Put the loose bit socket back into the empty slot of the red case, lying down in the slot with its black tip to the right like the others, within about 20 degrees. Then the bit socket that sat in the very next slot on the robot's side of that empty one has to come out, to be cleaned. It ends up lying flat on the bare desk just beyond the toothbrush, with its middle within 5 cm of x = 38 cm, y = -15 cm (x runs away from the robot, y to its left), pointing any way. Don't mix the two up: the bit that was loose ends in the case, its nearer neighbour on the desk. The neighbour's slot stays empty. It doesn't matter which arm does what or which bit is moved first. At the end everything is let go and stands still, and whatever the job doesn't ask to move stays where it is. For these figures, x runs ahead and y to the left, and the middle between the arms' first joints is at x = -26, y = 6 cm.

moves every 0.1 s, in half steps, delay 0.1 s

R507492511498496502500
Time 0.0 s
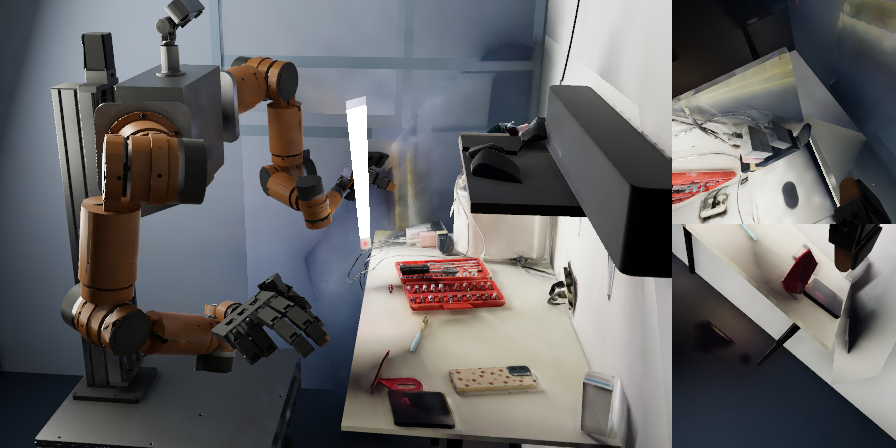C520 R490679572578562490513500599150e399672581 L541679835593535488501529596151e455675834

R517484522494490505500
R531476541489480507500
R541470558485470512500e498494478
R545472563481462514500e494488462
R545478565478458517500
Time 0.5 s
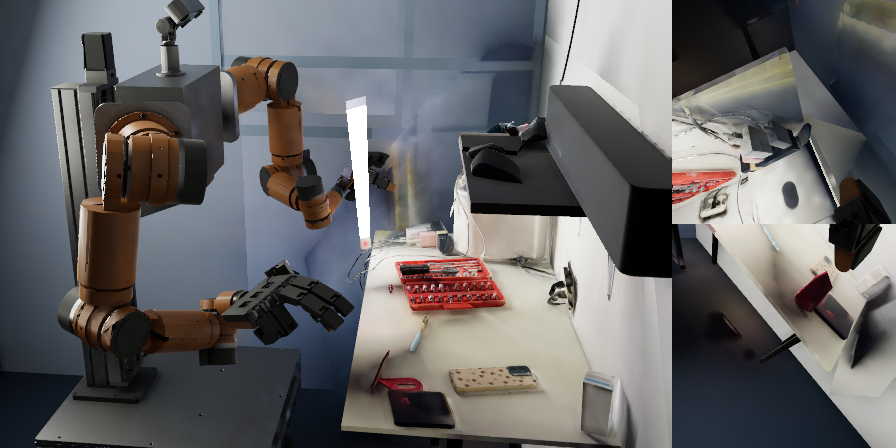C520 R498673583574568498494510599150e399670576 L541679835593535488501529596151e455675834

R543482564476456519500
R541484558476454519500
R538488556476454517460
R538492556476456517460
R538492554476456519460
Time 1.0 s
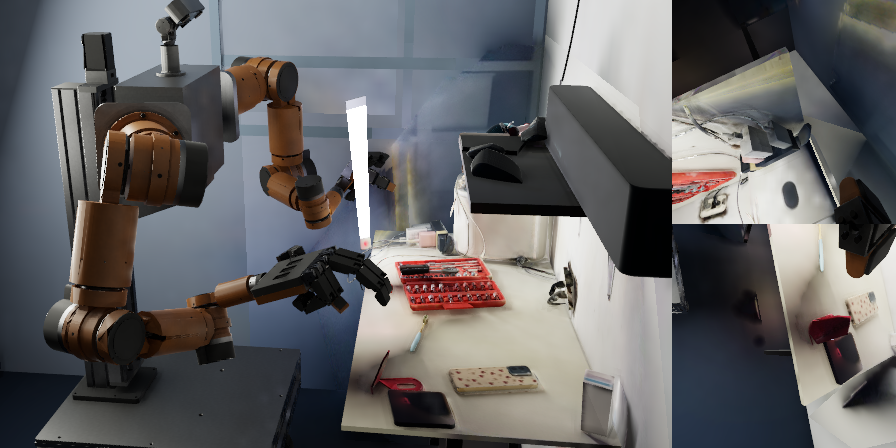C520 R510670601558581510449526582110e403663558 L541679835593535488501529596151e455675834

R538492554478456519460
R538494556478456517460
R540494556476456517460
R543496558476456517493
R545496559476456517493
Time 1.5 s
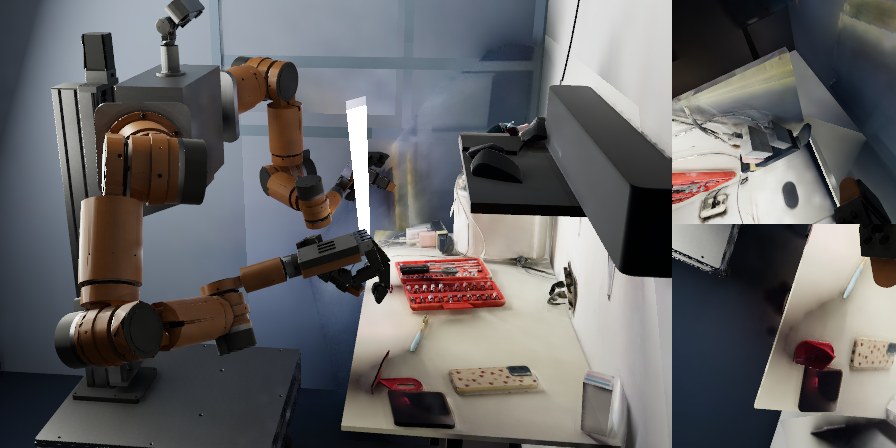C520 R520669618536593511415528545027e417652541 L541679835593535488501529596151e455675834

R550496567476456517500
R554496575478456517500
R564500590483466512500e605508537
R570506603487474507500e612518564
R567512613494486505500
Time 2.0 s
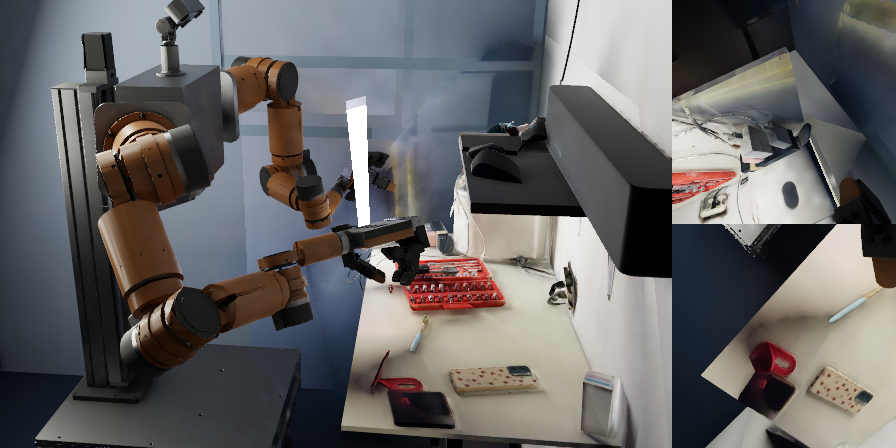C520 R535672639518598501402518504023e441648542 L541679835593535488501529596151e455675834

R569518611
R565526614
R565526614
R561530614
R559534614
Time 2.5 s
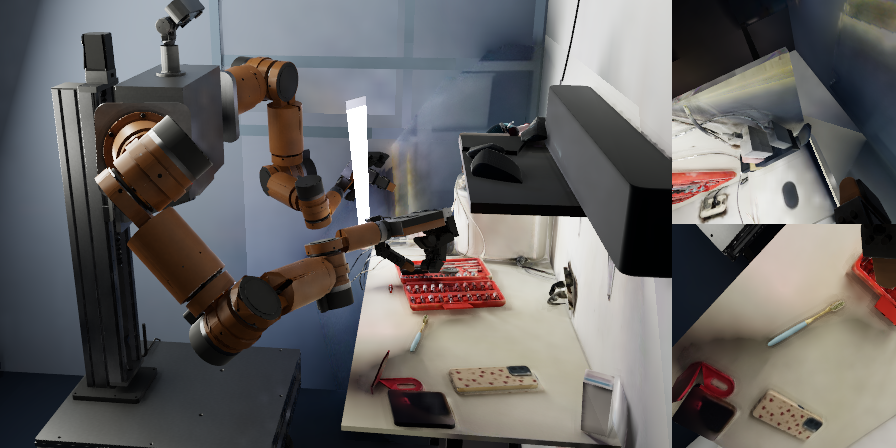C520 R554679669517599500401517501023e463653569 L541679835593535488501529596151e455675834

R558538608
R556544605
R546542590
R539540576
R531534561
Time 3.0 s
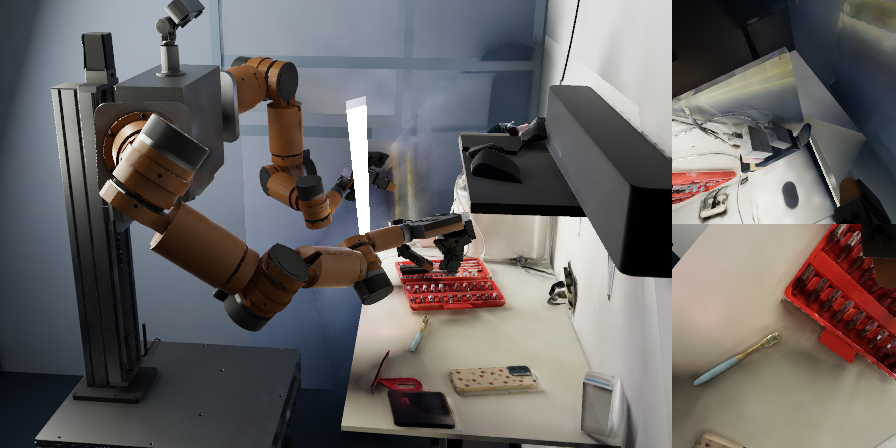C520 R568691697516599501401516501023e474650599 L541679835593535488501529596151e455675834

R524528550
R517522530
R510512521
R505506511
hold
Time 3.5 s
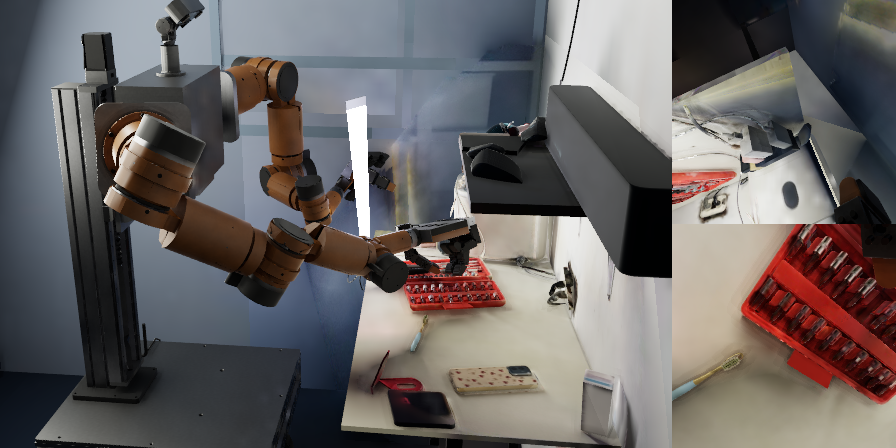C520 R573697707517599500401517501024e476643617 L541679835593535488501529596151e455675834

hold
hold
R505512489496500496500
R512524479493500493500
R512528477491500491500
R512528477491500491500
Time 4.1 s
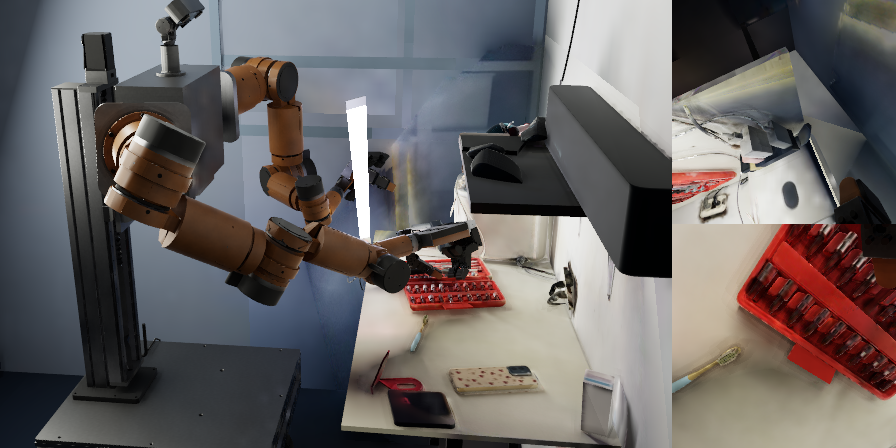C520 R575700704521598497402521500024e475643620 L541679835593535488501529596151e455675834

R507522487495500494500
R502516498
R498508500
Re502500496
hold
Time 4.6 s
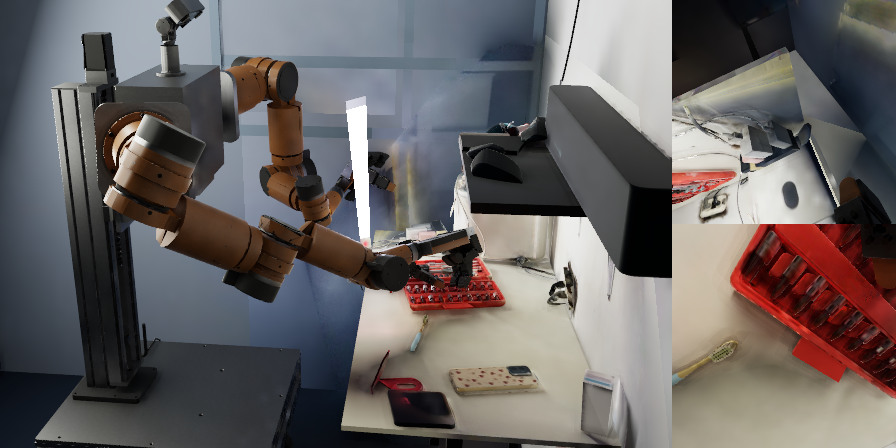C520 R576705702525597493403525499024e471644626 L541679835593535488501529596151e455675834

hold
R500504500
R500506500
hold
hold
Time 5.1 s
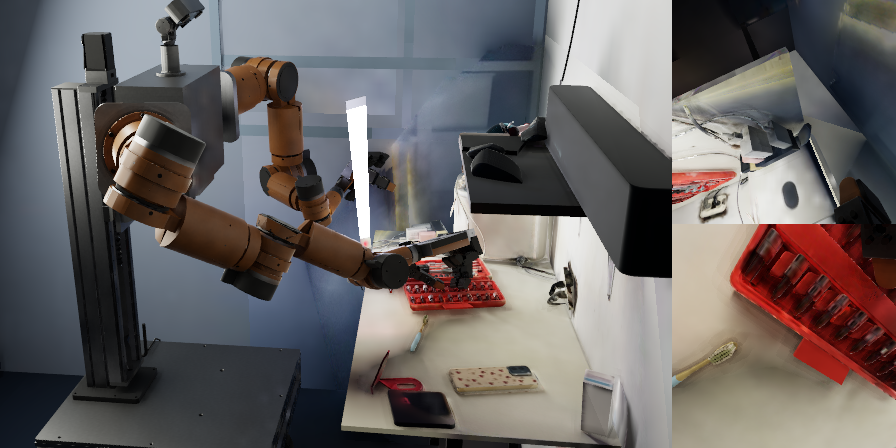C520 R576705702524597494403524499024e470644628 L541679835593535488501529596151e455675834

hold
hold
hold
R500502500
hold
hold
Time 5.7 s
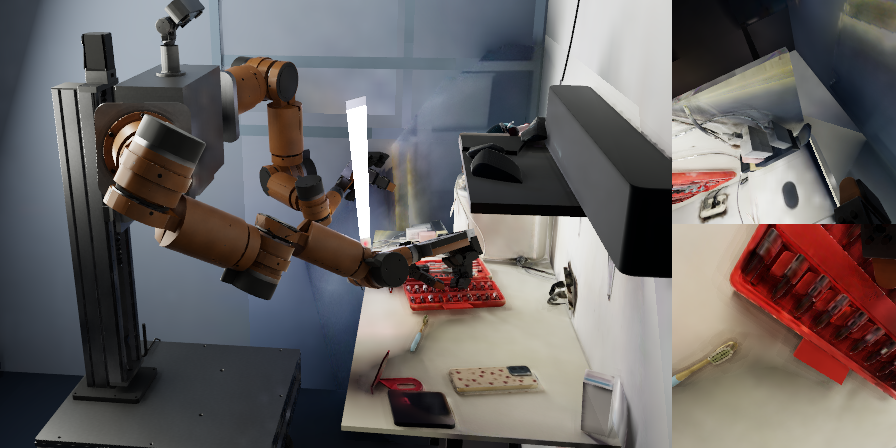C520 R576705702524597494403524499024e469644629 L541679835593535488501529596151e455675834

hold
hold
hold
hold
hold
hold
hold
hold
hold
R500502500
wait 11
R500502500
hold
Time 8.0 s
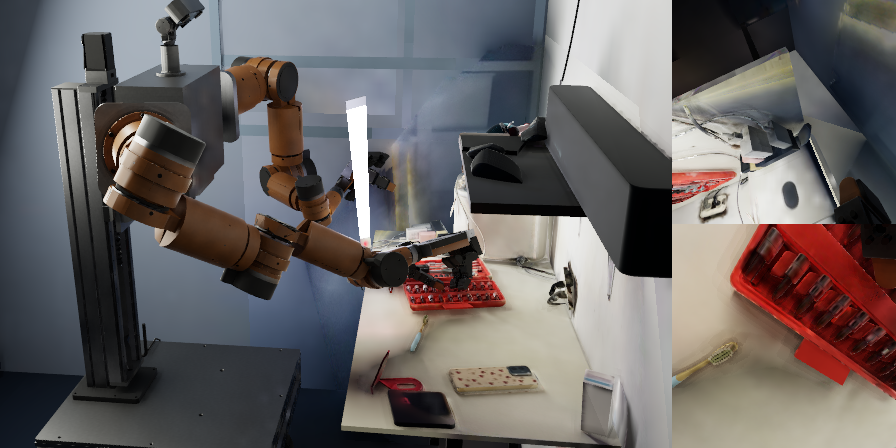C520 R576706702524597494403524499024e469644629 L541679835593535488501529596151e455675834

hold
hold
hold
R502504500
R500502500
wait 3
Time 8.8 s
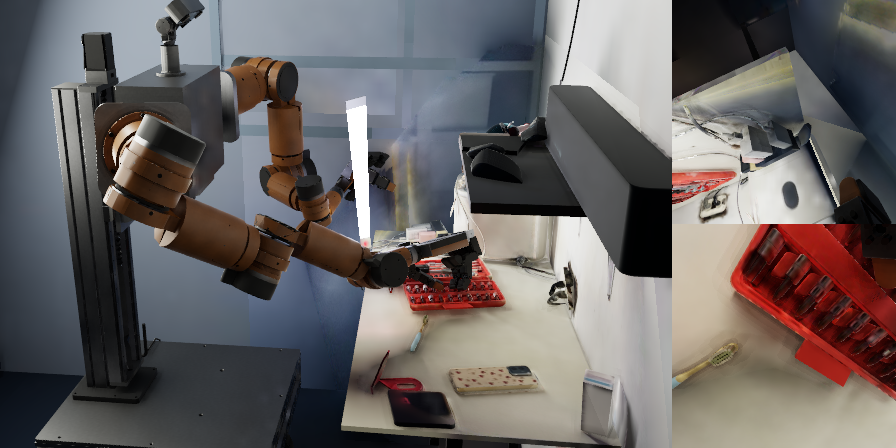C520 R575706702524597494403524499024e469644629 L541679835593535488501529596151e455675834

hold
R500502500498500502500
hold
hold
hold
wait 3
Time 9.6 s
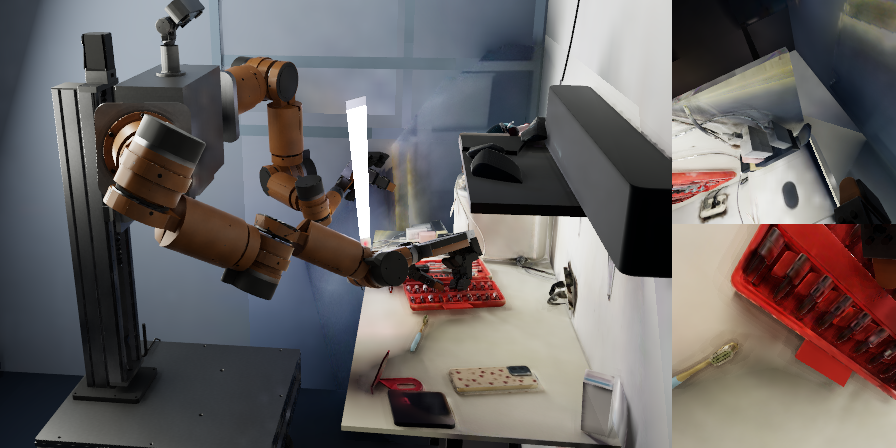C520 R576706702523597493403523499023e470644628 L541679835593535488501529596151e455675834

hold
R496490502501498508517
R492478505502498516517
R485478512509500531505
R474492519508498539500
R483500514503498524500
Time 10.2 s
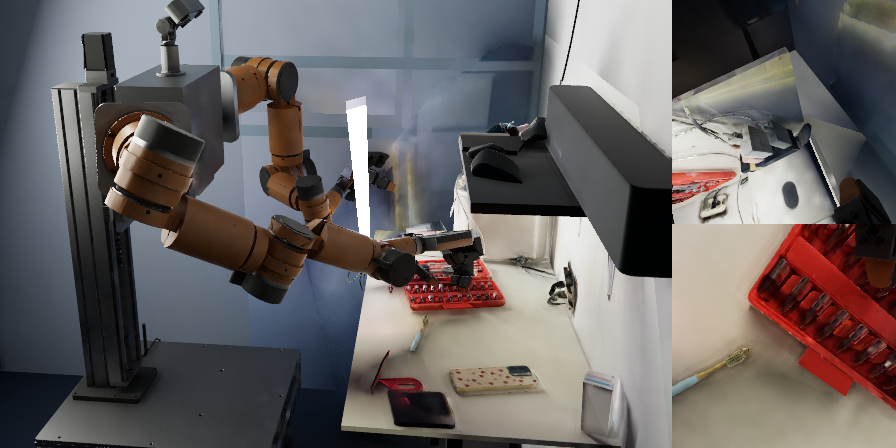C520 R572704704505600496400505498041e477641618 L541679835593535488501529596151e455675834

R496508504499498510500
R498506502
hold
hold
hold
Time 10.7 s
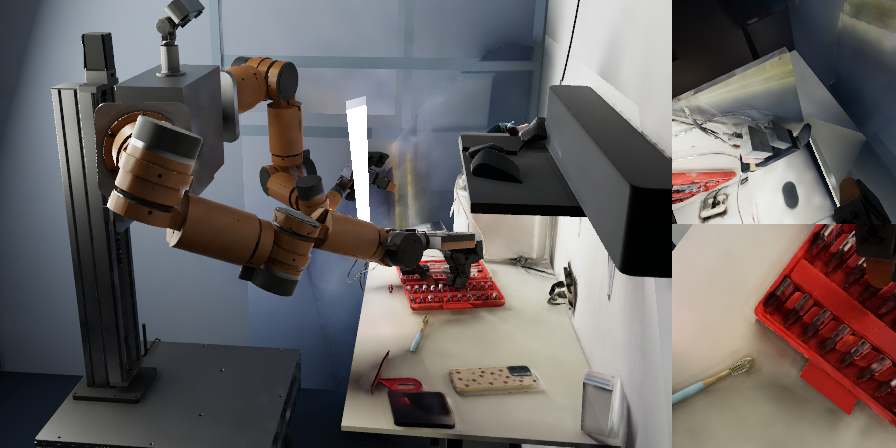C520 R570705706496600496400496496041e480637619 L541679835593535488501529596151e455675834

R500502500
R500504500
R500504500
R500504500
R500500500
R500500500
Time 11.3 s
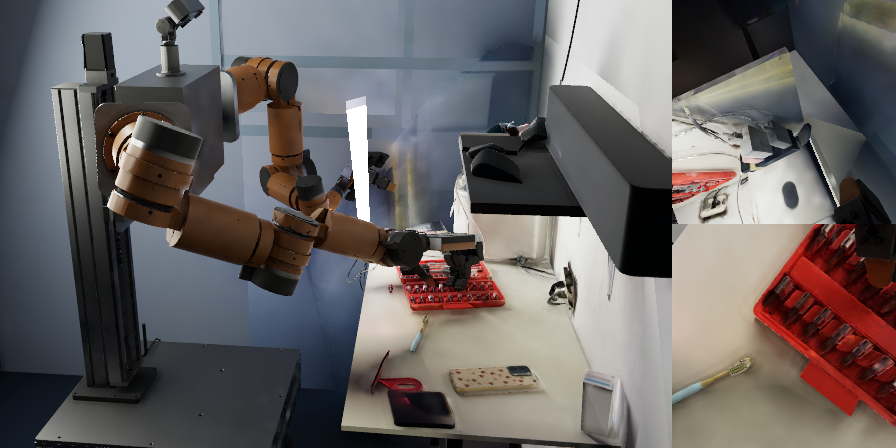C520 R570706705497600496400497496041e479637619 L541679835593535488501529596151e455675834

hold
hold
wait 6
R498498500
R498496500
hold
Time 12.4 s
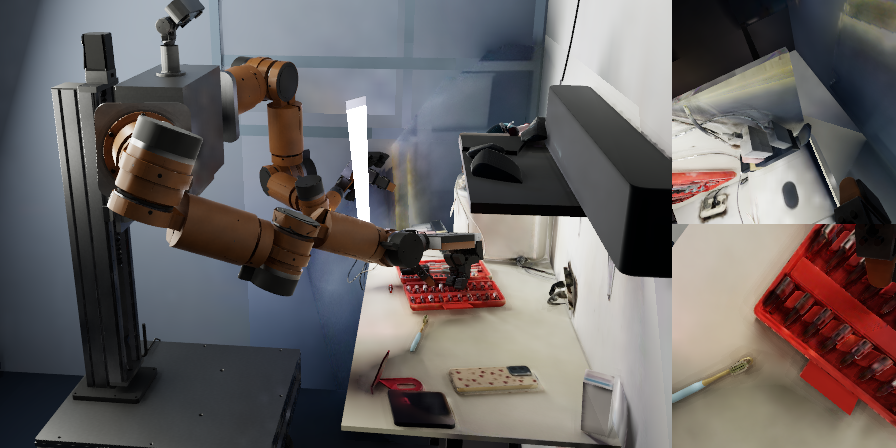C520 R570705705497600496400497496041e479637619 L541679835593535488501529596151e455675834

hold
hold
hold
R498500500
R496500500
hold
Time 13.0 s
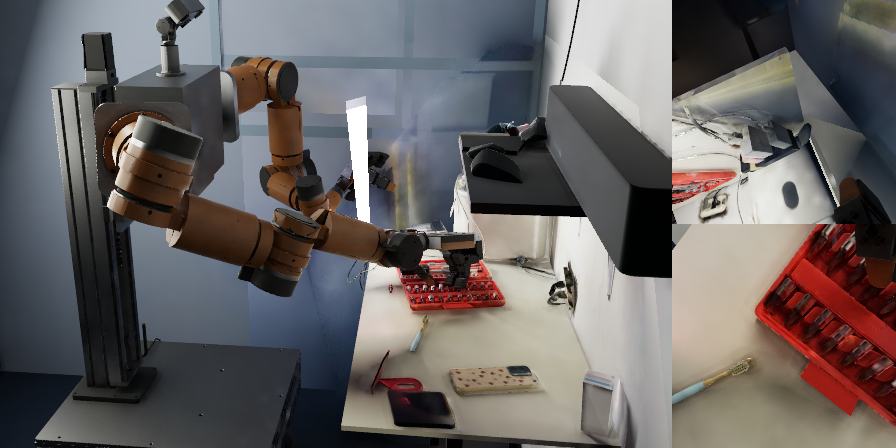C520 R570705705497600496400497496041e479637618 L541679835593535488501529596151e455675834

hold
hold
hold
R498500500
R496500498
hold
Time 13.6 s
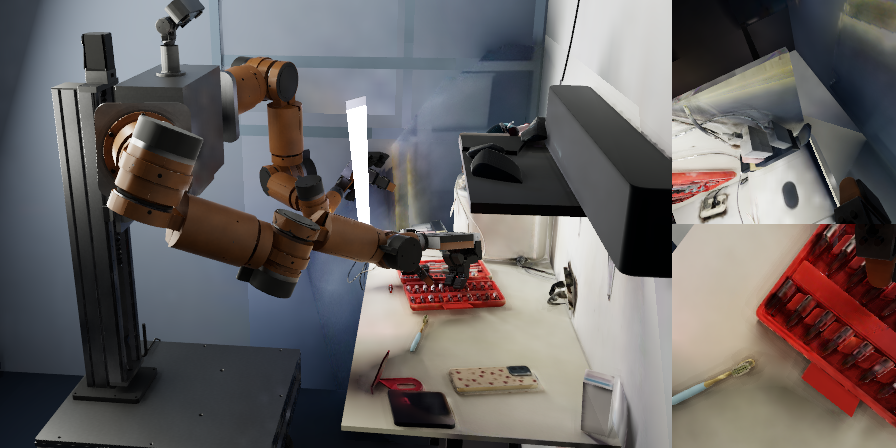C520 R570705705497600496400497496041e479638618 L541679835593535488501529596151e455675834

hold
hold
hold
R498500500
hold
hold
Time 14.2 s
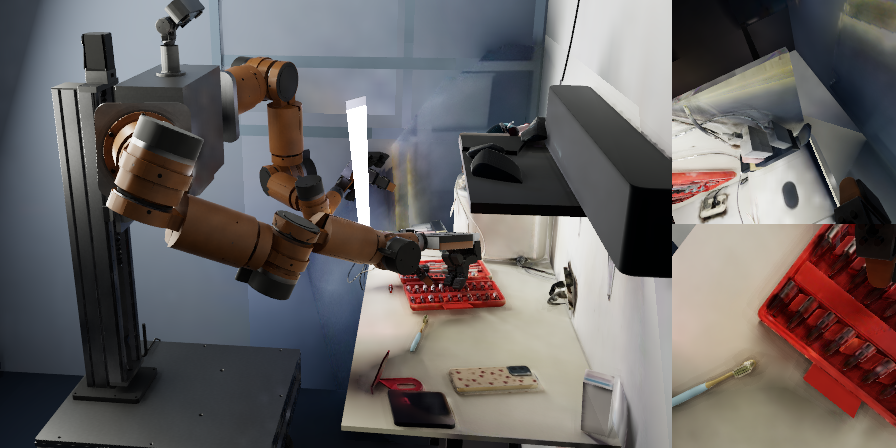C520 R569705705497600496400497496041e479639617 L541679835593535488501529596151e455675834

hold
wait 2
R498500500
R496500500
hold
hold
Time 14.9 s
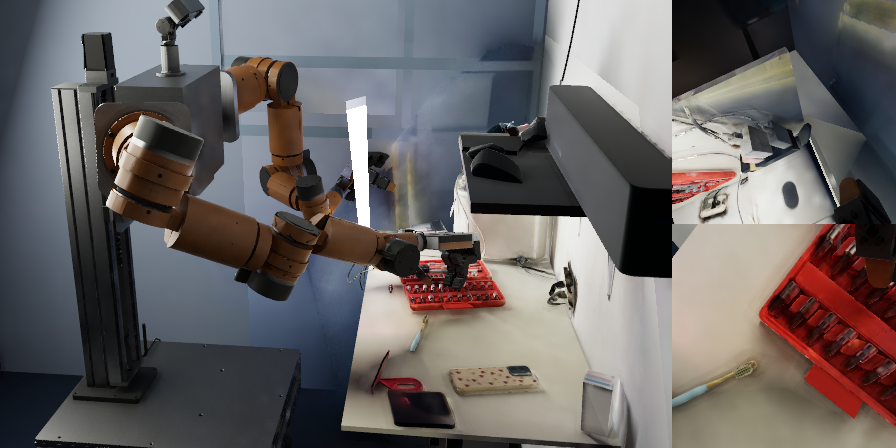C520 R569705705497600496400497497041e479639616 L541679835593535488501529596151e455675834

hold
hold
R498498500
R498498498
hold
hold
